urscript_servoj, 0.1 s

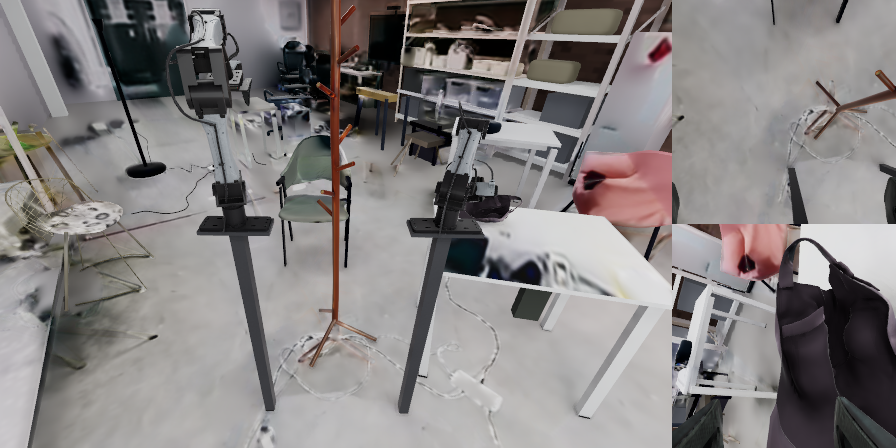R joints -25 153 67 63 31 76, 441 -619 916, 48 -81 -34, -54 3 -84, 56. L joints 12 78 98 -83 6 12, 281 353 1307, 46 0 -89, -2 -100 -1, 98. Camera -796 14 1518, 85 0 -53, 0 -100 1
servoj([-0.4441, 2.6751, 1.1731, 1.0967, 0.5472, 1.3255]) # right
rq_move(110) # right
servoj([0.2111, 1.3593, 1.7048, -1.4464, 0.0971, 0.2080]) # left
rq_move(0) # left

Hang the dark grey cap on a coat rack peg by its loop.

servoj([-0.4557, 2.7132, 1.2550, 1.0797, 0.5084, 1.2661]) # right
rq_move(113) # right
